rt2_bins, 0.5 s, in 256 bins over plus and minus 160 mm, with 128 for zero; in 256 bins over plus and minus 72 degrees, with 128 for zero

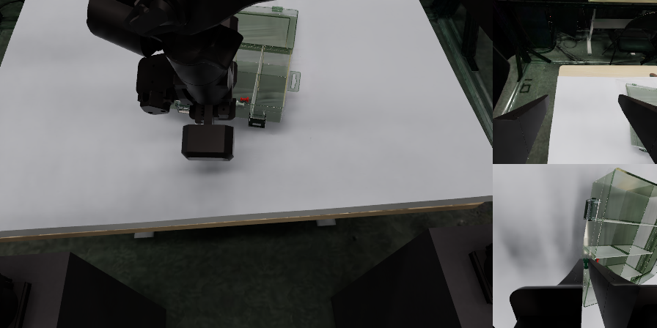R 256 33 53, 33 -9 -94, 94 -10 34, 5. L 357 315 289, 78 1 -62, 1 -100 0, 86. Camera -67 17 454, 49 -3 -87, -7 -100 0

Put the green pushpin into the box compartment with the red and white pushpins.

0 128 128 133 128 128 128 255 128 128 128 128 128 128 0
